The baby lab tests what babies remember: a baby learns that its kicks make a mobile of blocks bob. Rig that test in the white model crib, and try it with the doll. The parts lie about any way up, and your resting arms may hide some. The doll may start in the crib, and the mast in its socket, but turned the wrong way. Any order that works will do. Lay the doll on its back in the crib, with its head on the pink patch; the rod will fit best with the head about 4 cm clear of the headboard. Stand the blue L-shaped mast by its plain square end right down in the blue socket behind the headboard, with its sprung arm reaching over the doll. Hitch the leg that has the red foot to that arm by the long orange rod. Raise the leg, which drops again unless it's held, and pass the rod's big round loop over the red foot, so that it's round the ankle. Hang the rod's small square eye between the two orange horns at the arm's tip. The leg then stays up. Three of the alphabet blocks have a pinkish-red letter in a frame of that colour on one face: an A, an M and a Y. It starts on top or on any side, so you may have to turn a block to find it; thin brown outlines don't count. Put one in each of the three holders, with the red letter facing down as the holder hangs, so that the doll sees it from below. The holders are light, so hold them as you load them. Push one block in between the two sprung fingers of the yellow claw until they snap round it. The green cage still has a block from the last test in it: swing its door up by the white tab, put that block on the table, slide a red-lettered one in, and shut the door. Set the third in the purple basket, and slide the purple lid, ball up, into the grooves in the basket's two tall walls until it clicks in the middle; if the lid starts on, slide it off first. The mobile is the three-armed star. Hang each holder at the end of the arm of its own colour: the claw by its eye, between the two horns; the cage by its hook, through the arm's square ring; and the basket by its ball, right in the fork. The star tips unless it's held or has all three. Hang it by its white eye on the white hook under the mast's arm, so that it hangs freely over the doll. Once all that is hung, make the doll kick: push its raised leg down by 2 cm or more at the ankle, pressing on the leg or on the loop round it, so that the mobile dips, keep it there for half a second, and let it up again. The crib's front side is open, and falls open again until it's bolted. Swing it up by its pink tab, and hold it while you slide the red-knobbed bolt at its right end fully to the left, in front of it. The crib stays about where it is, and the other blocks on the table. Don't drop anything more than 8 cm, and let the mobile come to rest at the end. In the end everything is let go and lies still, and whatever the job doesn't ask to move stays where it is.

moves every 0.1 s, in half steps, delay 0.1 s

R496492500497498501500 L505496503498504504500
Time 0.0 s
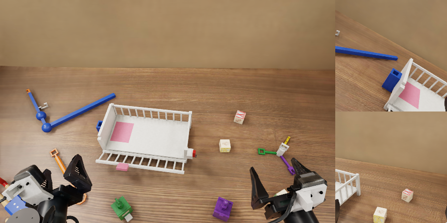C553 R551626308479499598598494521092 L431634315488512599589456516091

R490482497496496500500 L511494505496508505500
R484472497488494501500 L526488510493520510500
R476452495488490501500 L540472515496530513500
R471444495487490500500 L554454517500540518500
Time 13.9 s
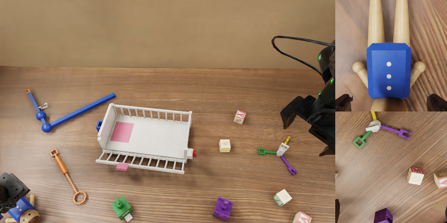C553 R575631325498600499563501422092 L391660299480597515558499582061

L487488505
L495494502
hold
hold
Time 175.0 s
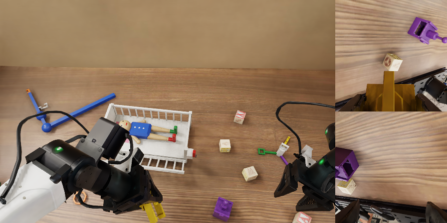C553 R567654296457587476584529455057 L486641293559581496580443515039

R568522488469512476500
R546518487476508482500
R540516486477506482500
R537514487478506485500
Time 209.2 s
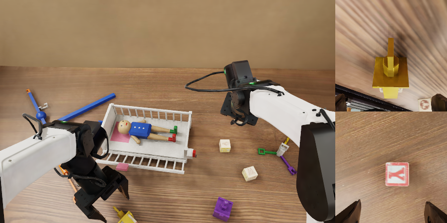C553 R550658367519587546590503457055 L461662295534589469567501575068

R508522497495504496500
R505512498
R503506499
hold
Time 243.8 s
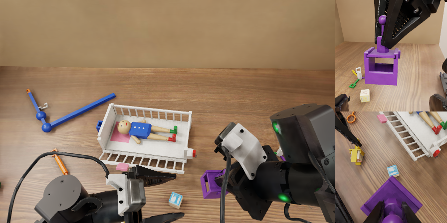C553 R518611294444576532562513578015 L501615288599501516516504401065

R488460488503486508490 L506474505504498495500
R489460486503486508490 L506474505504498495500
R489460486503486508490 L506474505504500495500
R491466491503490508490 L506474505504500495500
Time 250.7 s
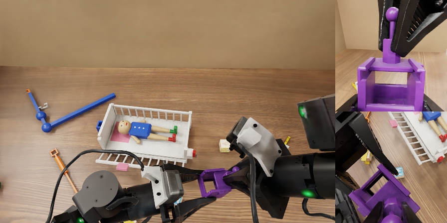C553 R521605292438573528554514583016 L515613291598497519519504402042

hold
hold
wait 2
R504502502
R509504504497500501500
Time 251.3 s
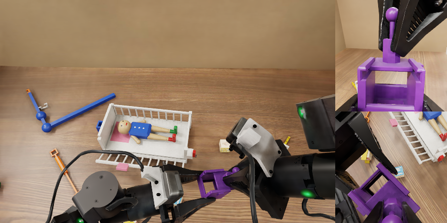C553 R521606292438573528554514583016 L515613291598498519519504402042

R515506505
R518506504
R516504503
R514504503
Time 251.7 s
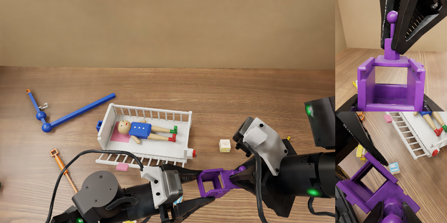C553 R526607294440574529557514581016 L515613292598498520520504402042

R506500501500494504500
R503500499500494504500
R504502497497494505500
R504502497497496507500
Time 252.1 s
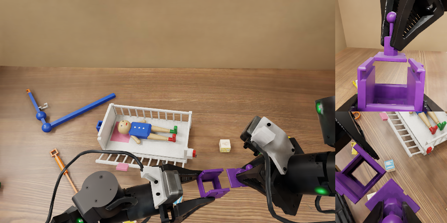C553 R529608294441575530557513581016 L515613292598498520520504402042

R504502497497494507500
R504502497497494507500
R504502497499492506500
R497498496499492506500
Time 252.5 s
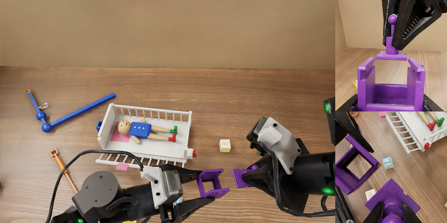C553 R531608294441575530557513582016 L515613292598498520520504402042

R493498497499494506500
R490496497498496508500
R490496497497496507500
R490496497497496507500
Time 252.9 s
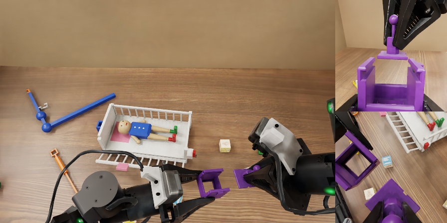C553 R531608294440575529555512582016 L515613292598498520520504402042

R490496497497498507500
R492496498497498507500
R495498497
hold
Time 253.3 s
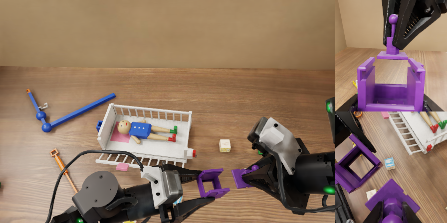C553 R530608294438573528554515583016 L515613292598498520520504402042

hold
hold
hold
hold
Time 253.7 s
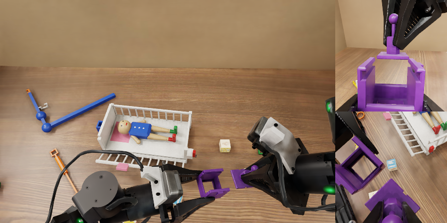C553 R530608294437573527554516583016 L515613292598498520520504402042

R502500501501500498490
hold
hold
hold
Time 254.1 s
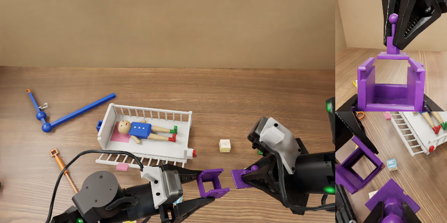C553 R530608294437573527554515583016 L515613292598498520520504402042

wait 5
R510518489499500497490
R518534477497498496490
R525556463496492494490
R525564459498486495490
R522564459503482495490
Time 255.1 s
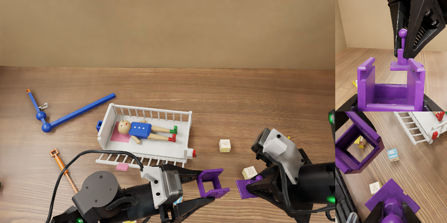C553 R534616289439576523554518582015 L515613292598498520520504402042

R517568464504476495490
R513570464506472496490
R510574465506468496490
R505548476507474499490
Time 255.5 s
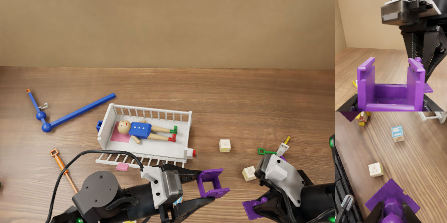C553 R538629284440579516546518587015 L515613292598498520520504402042

R502552481508472497490
R503564486506470496490
R503582486503468495490
R504584500504468491490
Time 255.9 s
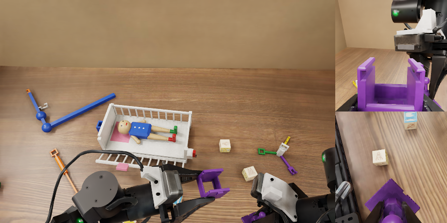C553 R538638281439579508534516593015 L515613292598498520520504402042

R503588508505466489490
R500578509505470489490
R497574516503470488490
R495572529506472487490
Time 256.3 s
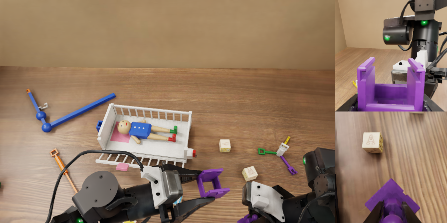C553 R539651285443582502520511597015 L515613292598498520520504402042

R495556520504478491490
R493550519502482492490
R491548531506482492490
R493538523503486493490
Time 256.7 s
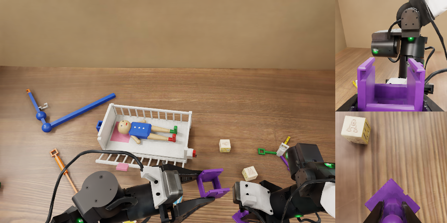C553 R538660291446584500510506599015 L515613292598498520520504402042

R493532519501488494490
R490528524505490494490
R491522522504492495490
R492522516503494495490
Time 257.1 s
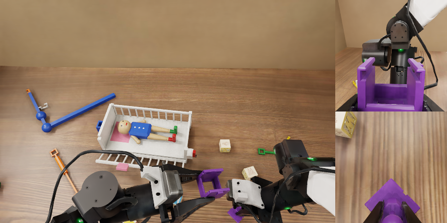C553 R537665294449586498504505600015 L515613292598498520520504402042

R495522515502494496490
R495520511
R497518507
R495518506505496498490
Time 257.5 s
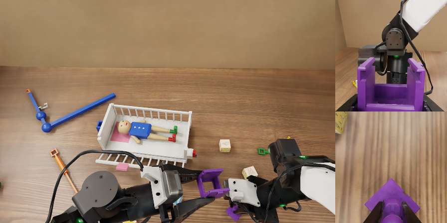C553 R537668296450586498503505600015 L515613292598498520520504402042

R495520502
R495522497
R496524498501498498490
R496522498
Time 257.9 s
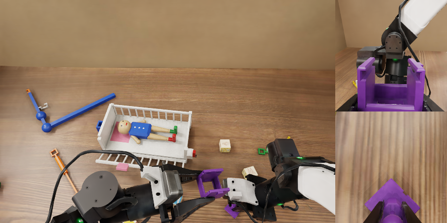C553 R537671298450586500502501600015 L515613292598498520520504402042

R496516494
R497512492
R496508494
R496508494
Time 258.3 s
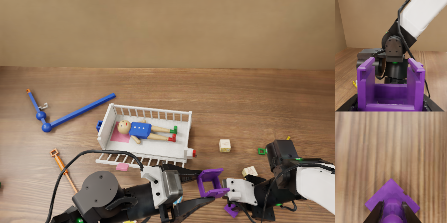C553 R537672298450587500502501600015 L515613292598498520520504402042

R496508494
R496508494
R496506494
R497504496
hold
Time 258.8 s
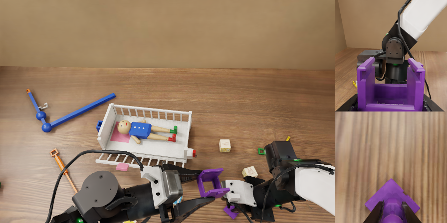C553 R536672298450587500501501600015 L515613292598498520520504402042

hold
hold
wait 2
R500500500500500500521
R501500498500500500521
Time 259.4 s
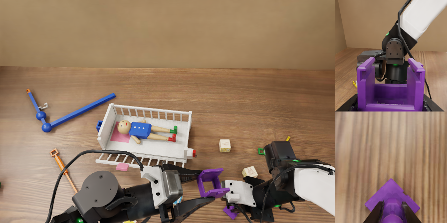C553 R536673298450587500501501600020 L515613292598498520520504402042

R500500500500500500515
hold
R509486509504502500500
R515472519508504502500
R523458520509502500500
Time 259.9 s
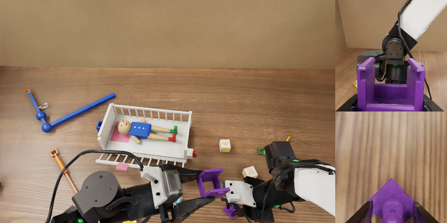C553 R537673297450587499502502600035 L515613292598498520520504402042

R527444522511502501500
R531436519511498501500
R533438509509496500500
R523454511511496501500
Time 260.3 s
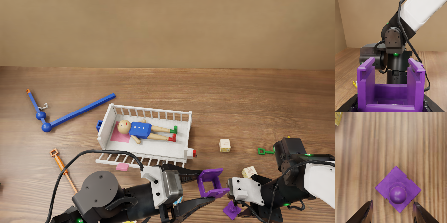C553 R541666295450587496504507600035 L515613292598498520520504402042

R515468520513496500500
R508478520513496500500
R506480519512498499500
R507480517509498500500
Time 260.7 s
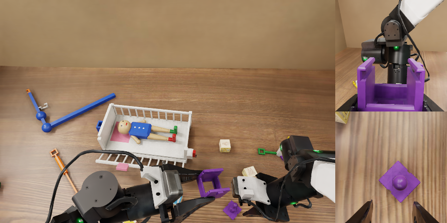C553 R542664296450587497502505600035 L515613292598498520520504402042

R507480517509500500500
R506484514509500500500
R503490508506500501500
R500494504
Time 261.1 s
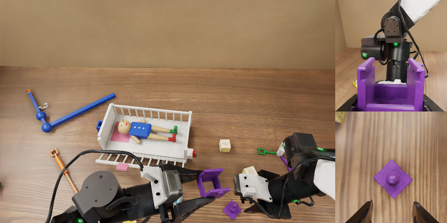C553 R543663298450587500502501600035 L515613292598498520520504402042

hold
hold
hold
hold
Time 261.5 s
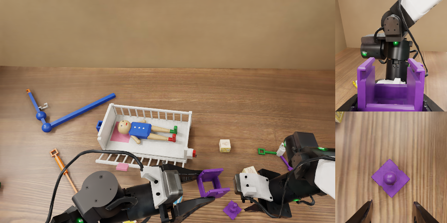C553 R543662298450587501502500600035 L515613292598498520520504402042

R482482505504500497521 L477492502504494497490
R467466513507500495521 L453484506504488495490
R447456517503504488510 L429482510507480495490
R439458515497512483500 L416496513506476496490
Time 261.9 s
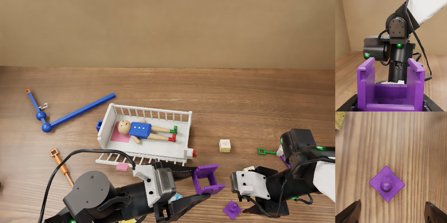C553 R538657300451587504499495600055 L510607293597493525526507404042

R441466511492518480500 L419516512503478499490
R442476510489526477500 L421528517499476502490
R439484511486530473500 L420536519496476505490
R437490510484532472500 L421538522495476506490
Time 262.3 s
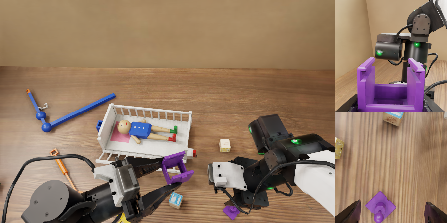C553 R526650301459591504501497600055 L495605297591490540541509409042

R440502509484536470500 L422542522492476507490
R441512507483538465500 L425544521490478506490
R452514508486536469500 L440550518488484507490
R455518509491536469500 L442550514486486506490
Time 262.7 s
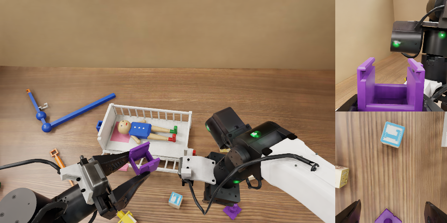C553 R514649302472596500512504599055 L481606302583491555556510418042

R455520509493534468500 L440552513484488506490
R470520508496526476500 L461542508489494504490
R473522509500524478500 L468540502490498502490
R474522507500522478500 L468542502488496501490
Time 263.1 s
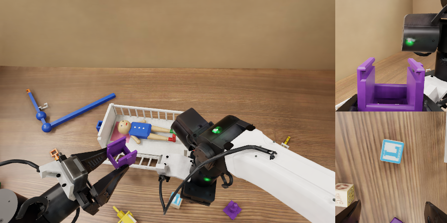C553 R507650302483599499524505597055 L472607304578494563563509423042

R475520506498518481500 L472542502487496500490
R480522504498516481500 L477540502487498498490
R482522505500514482500 L477540502487498498490
R480522504501512485500 L479538503487498498490
